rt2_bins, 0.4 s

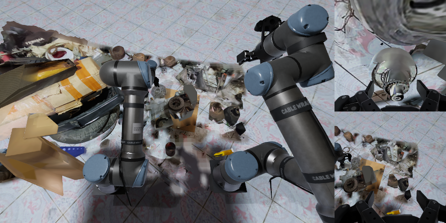R 376 -350 673, 46 2 -89, 3 -100 0, 88. L 670 213 67, -13 35 -93, -94 -34 0, 88. Camera -175 -6 1206, 51 1 -86, -1 -100 -2

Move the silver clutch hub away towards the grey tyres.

0 128 128 128 128 128 128 0 128 128 128 128 128 128 12
